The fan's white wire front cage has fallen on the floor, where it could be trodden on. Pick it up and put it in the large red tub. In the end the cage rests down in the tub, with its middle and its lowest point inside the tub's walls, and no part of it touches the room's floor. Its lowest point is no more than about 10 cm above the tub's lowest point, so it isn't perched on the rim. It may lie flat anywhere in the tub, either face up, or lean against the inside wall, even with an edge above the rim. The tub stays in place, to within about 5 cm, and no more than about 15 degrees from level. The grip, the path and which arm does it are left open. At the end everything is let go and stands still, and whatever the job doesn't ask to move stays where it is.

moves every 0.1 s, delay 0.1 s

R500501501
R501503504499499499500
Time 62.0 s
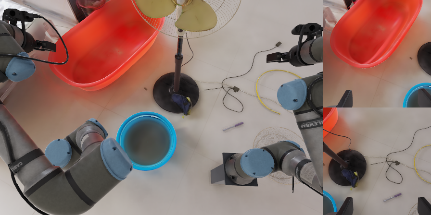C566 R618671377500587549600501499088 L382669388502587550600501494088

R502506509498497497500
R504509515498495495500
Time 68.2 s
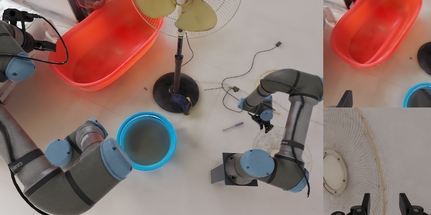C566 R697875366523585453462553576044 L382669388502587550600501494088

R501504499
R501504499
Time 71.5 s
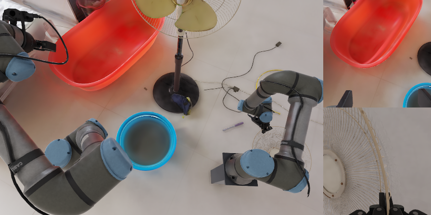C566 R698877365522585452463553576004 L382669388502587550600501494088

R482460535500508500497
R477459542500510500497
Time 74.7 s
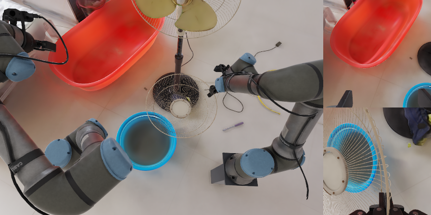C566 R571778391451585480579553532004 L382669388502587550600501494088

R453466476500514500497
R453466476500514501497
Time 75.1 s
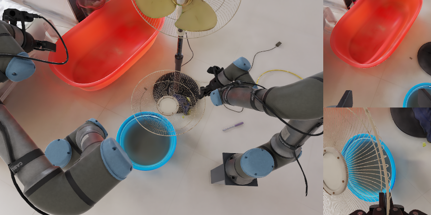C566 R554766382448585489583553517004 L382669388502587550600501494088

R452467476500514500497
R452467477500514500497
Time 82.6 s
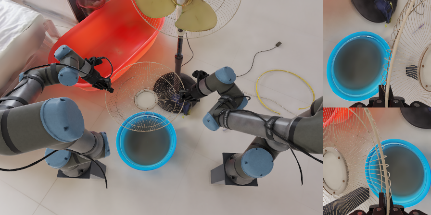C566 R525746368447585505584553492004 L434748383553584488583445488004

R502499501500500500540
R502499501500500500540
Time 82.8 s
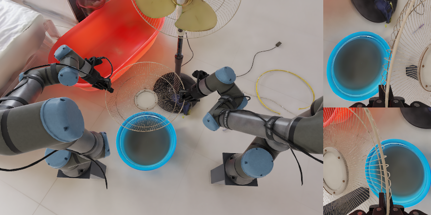C566 R525746368447585505584553492010 L434748383553584488583446488004

R502499500500500500532
R502497500500500500518
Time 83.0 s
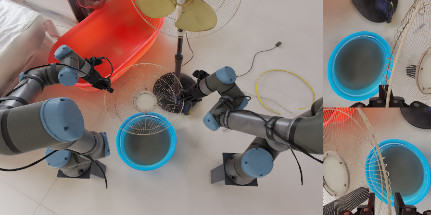C566 R526746368447585505584553492036 L434748383553584488583446487004

R504494500500500500505
R510486499
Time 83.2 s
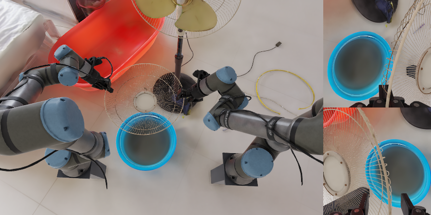C566 R526745368447585505584553492048 L434748383553584488583446488004

R514478499
R518470499
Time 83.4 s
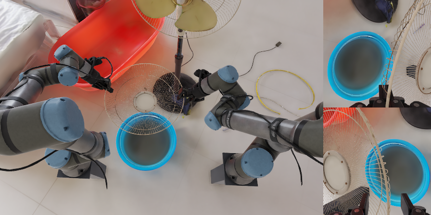C566 R528742368447585505584553492048 L434748383553584488583446488004

R520468499
R518471499
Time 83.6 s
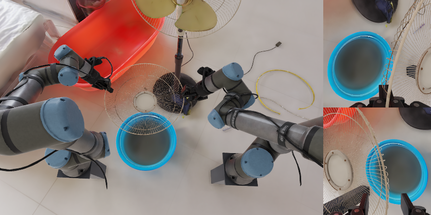C566 R531737367447585505584553492048 L434748383553584488583446487004

R516476499
R508487499
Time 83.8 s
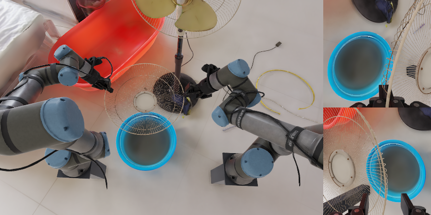C566 R534731367447585505584553492048 L434748383553584488583446487004

R504494500
hold
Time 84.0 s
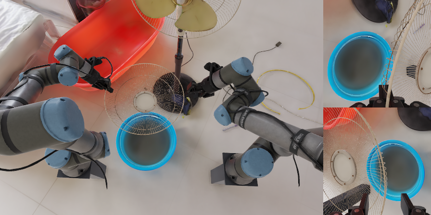C566 R536729367447585505584553492048 L434748383553584488583446487004

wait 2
L498500505
L491499520499496501497
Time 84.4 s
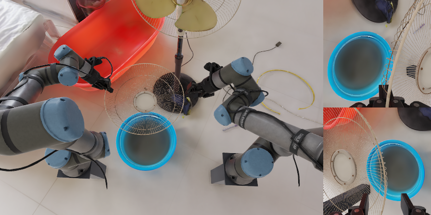C566 R536729367447585505584553492048 L433748383553584488583446487004

L481498542499491503497
L469499565498486505497
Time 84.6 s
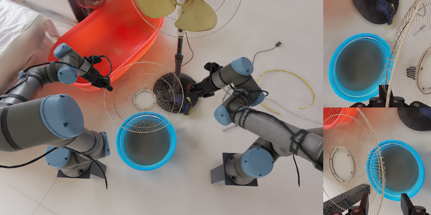C566 R536729367447585505584553492048 L432748387553584489584446490004

L459503583498482506497
L449508597497478506497
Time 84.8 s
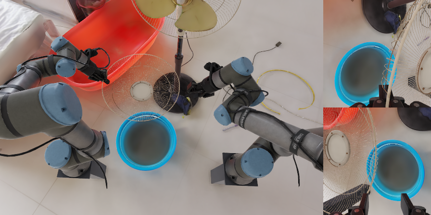C566 R536729367447585505584553492048 L425748400551586493586449499004

L441514607497475506497
L433522613498473506497
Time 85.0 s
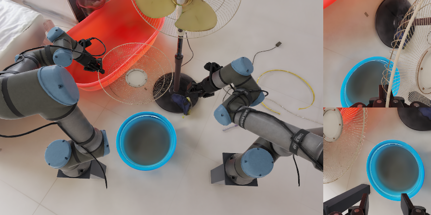C566 R536729367447585505584553492048 L415749418548588499587453512004

L427531615498471506497
L423539611498470506497
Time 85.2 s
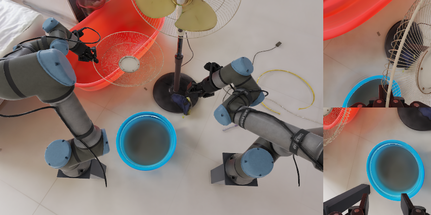C566 R536729367447585505584553492048 L403753439544590506585456528004

L422546605498470505497
L422552596499471504497
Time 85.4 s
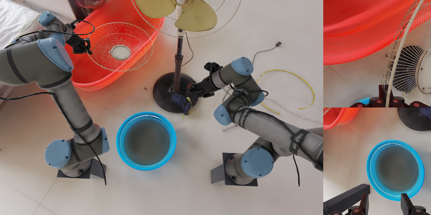C566 R536729367447585505584553492048 L388760460539591513580460545004

L425555584500472502497
L431554571500474501497
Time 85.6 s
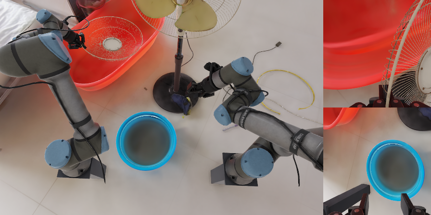C566 R536729367447585505584553492048 L374770477534592519571462559004

L440551557500477501497
L451544544500482501497
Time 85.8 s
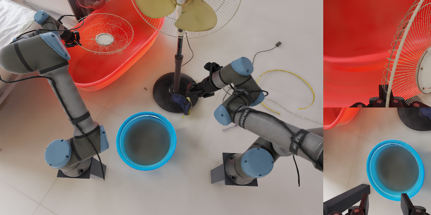C566 R536729367447585505584553492048 L361780490529592525561462570004

L464535531501486501497
L478522518501492500497
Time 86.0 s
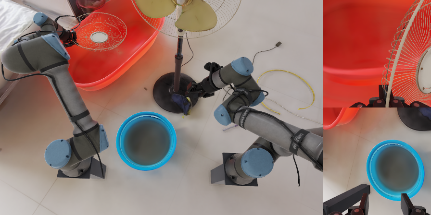C566 R536729367447585505584553492048 L352787498526593528553462576004

L491510507500496500497
L498503502
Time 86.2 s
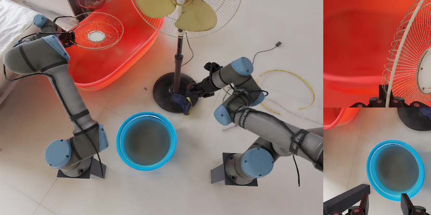C566 R536729367447585505584553492048 L348791501524592530549462578004

hold
hold
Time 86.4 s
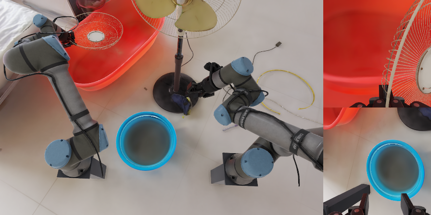C566 R536729367447585505584553492048 L348791501524592530549462579004

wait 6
L498514502
L496550507
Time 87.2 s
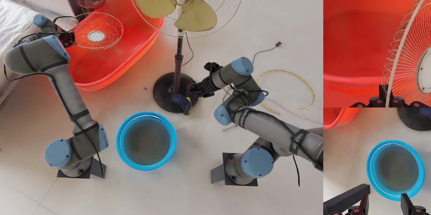C566 R536729367447585505584553492048 L348792501524592529549462579004

L494596510
L495632506
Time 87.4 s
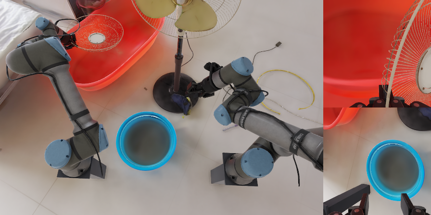C566 R536729367447585505584553492048 L347802502524592529549462579004

L499644497
L503629489
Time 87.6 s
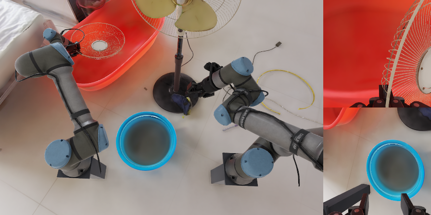C566 R536729367447585505584553492048 L347827503524593529549462579004

L503588488
L501540493
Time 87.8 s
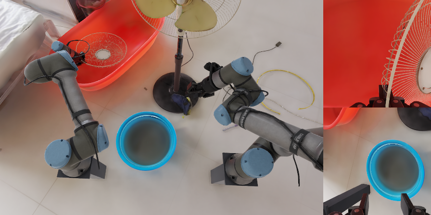C566 R536729367447585505584553492048 L348850501524593529549462579004

L499509499
L499499501
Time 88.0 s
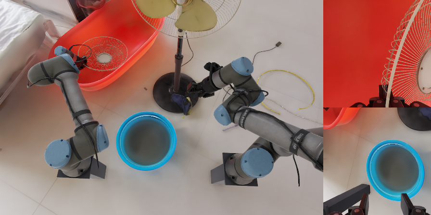C566 R536729367447585505584553492048 L348857500524593529549462579004

L499499501
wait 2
L499503501
L499506500
L499508500
